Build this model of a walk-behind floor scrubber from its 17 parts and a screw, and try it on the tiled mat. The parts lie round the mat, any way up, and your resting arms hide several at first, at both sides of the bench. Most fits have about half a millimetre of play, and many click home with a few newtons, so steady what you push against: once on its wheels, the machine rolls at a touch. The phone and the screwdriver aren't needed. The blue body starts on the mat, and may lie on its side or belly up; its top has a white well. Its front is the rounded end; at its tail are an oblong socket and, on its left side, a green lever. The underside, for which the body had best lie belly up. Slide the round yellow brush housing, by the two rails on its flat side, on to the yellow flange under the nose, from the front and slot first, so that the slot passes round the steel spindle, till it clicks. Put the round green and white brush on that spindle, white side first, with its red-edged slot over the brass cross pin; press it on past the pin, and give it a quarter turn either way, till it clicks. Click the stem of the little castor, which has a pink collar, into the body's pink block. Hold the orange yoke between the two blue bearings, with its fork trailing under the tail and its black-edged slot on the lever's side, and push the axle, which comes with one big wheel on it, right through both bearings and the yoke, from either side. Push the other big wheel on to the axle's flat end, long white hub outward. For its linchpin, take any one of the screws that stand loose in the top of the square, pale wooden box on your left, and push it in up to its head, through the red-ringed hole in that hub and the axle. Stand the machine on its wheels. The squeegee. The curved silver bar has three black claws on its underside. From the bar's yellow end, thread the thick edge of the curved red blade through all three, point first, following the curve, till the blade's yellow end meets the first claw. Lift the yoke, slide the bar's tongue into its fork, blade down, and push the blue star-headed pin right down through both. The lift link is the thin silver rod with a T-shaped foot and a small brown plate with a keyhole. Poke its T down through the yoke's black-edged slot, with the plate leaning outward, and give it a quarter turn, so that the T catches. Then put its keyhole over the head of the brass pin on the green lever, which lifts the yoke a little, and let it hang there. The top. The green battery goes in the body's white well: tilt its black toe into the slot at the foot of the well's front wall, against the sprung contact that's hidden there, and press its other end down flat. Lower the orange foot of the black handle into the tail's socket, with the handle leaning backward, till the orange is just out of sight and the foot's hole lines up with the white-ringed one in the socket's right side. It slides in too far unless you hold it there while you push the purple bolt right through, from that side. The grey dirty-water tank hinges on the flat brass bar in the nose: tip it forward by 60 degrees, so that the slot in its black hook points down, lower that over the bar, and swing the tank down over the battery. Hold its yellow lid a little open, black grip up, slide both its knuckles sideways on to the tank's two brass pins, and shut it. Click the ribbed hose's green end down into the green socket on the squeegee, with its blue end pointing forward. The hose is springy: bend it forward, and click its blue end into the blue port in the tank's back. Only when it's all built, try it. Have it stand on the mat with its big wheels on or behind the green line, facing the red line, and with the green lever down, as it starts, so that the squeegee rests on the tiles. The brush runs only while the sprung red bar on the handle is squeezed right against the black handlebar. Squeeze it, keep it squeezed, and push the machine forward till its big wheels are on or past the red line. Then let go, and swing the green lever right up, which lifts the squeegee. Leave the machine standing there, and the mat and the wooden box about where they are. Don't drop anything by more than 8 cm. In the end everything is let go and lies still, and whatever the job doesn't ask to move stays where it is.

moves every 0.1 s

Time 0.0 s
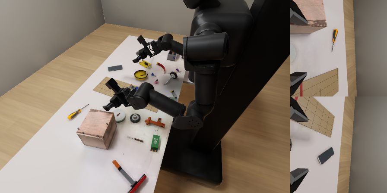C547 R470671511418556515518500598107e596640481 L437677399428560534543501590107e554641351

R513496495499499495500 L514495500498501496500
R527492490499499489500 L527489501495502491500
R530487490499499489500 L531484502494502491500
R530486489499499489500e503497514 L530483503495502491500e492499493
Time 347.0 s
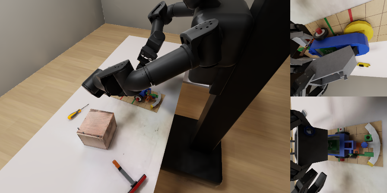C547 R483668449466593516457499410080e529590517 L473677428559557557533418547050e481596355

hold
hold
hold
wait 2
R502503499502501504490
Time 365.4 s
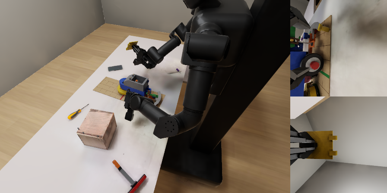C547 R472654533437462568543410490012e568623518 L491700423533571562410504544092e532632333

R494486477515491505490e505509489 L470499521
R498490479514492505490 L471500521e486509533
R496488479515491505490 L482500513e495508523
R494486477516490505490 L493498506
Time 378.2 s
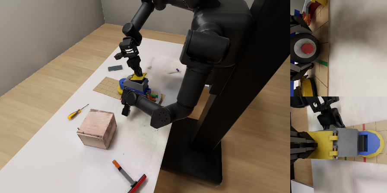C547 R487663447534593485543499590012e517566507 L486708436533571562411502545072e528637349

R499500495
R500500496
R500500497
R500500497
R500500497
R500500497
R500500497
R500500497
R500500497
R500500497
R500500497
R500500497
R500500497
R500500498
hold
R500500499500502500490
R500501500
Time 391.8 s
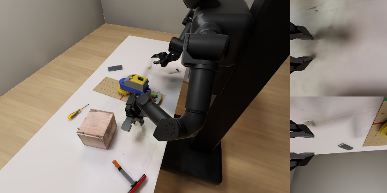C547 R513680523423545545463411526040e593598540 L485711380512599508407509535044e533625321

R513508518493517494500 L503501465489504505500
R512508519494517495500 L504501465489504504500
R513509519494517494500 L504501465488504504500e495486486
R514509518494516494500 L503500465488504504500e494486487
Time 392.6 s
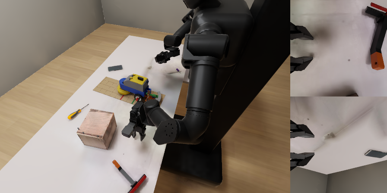C547 R525687533455565561467424556040e594600539 L486710355500598478411510544044e531616312

R505502503499505499500 L501499491498503501500
R507503502498505498500 L500498490497504501500
R505502503498505499500 L499498490496504501500
R505502504498505499500 L500499492497503501500
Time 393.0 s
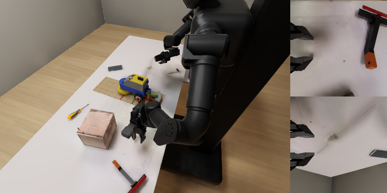C547 R527688533460568562469427561040e595600539 L486709351497597474412510547044e531614310

R504502504499504499500 L500499494498503501500e493492496
R504501504499503499500 L500498494498503501500e492492496
R504502503498504499500 L498498494498503501500
R505501504499504499500 L498498494498503502500
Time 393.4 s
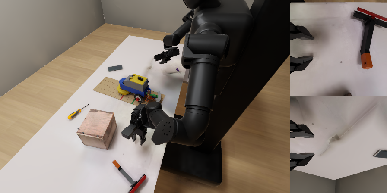C547 R529688533465570562471429565040e595600539 L486709348495596471414511550044e529612309

R503500504 L498499496
R501500502e504503498
R500500502e504503498
hold
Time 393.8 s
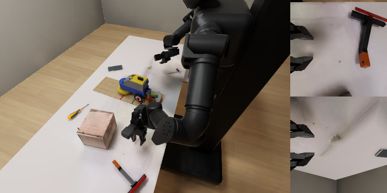C547 R529688534466570562472429565040e596600538 L486709347494595471415510551044e529611308

hold
R509504503497507498500 L499497486496505502500
R518507506493514495500 L497493471491510503500
R520507508492517495500 L498492465489512503500
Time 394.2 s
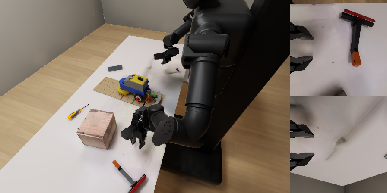C547 R534691534477577560478436573040e596600538 L484707339488592464419512558044e529607305

R519506510493517495500 L499493466490512503500
R520506510493517494500 L499493467491514503500
R520506510493517495500 L497491468492517502500
R520506510493517495500 L496491471493518501500
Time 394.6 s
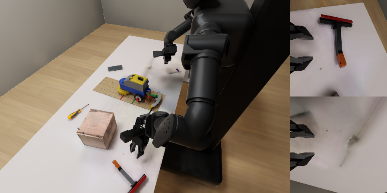C547 R543694536498585553493447584040e597598539 L483703326474586457433516573044e528597300

R521507509493517494500 L495491473493518500500
R520506509493517495500 L495491474494518500500
R521506509493517495500 L494491474494518500500
R521506509493517494500 L496492476495518499500
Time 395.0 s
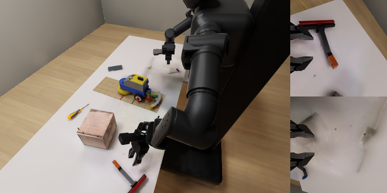C547 R551697538517590540511458590040e597596540 L480699316462583459455523587044e525586297

R520506508492517495500 L496493477496519499500
R516504507492517497500 L496495480497519497500
R514502506493517497500 L497497482498518495500
R511502504493517498500 L495496485499518496500
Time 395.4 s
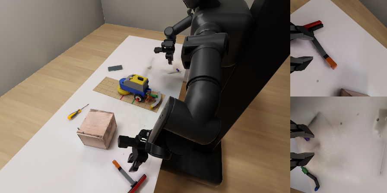C547 R558699539530593522531469590040e598594541 L477697309455584469482526595044e523576295

R510501503492518500500 L496496485499518495500
R510500503492518500500 L497497485499518495500
R511500504493517499500 L495497485499518495500
R511501503492517499500 L498499487500518494500
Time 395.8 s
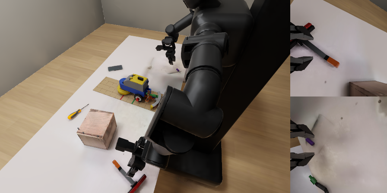C547 R561699538533595501554480582040e599591542 L476697304455587482511526596044e521568296

R511501503492518500500 L498498488501518494500
R510501504492518499500 L500499489502516493500
R511501504492517499500 L500500490503516491500
R510501502492517500500 L501501492503516491500
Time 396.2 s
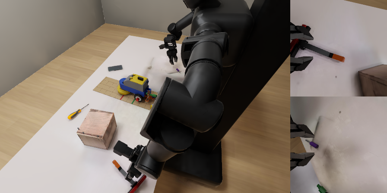C547 R564699538530593480573491567040e600590542 L477697301463593497538518591044e520563296

R511500502493517499500 L500501491502515492500
R507500503496510499500 L500501494501508495500
R507501503496508499500 L499500494501507496500
R507501500494512500500 L502501496503512493500
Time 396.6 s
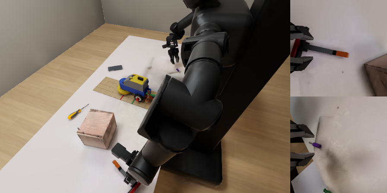C547 R567699538525591467584496554040e601589542 L478697299473596506554510584044e519563297

R507502501495511499500 L500501494502510494500
R509501501495511499500 L499501495502509495500
R507501500493514500500 L502502496503512493500
R508501501495511499500e503508496 L501502495502510495500
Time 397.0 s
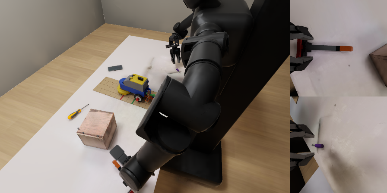C547 R569699538519587455592500539040e601591541 L479698297484598513568501574044e519564297

R505502501498505499500 L498501497501503498500
hold
hold
hold
